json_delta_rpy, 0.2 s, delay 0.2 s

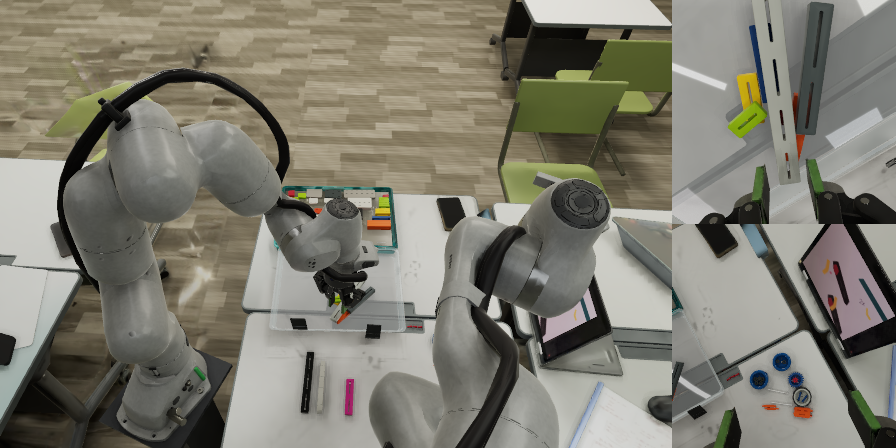R 345 -353 395, 47 3 -88, 1 -100 -2, 87. L 310 13 62, -5 1 -100, -14 -99 0, 34. Camera -315 -249 1109, 62 27 -74, 39 -92 0

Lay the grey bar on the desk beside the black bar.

{"left": {"position": {"x": -0.9, "y": -0.5, "z": -8.2}}}
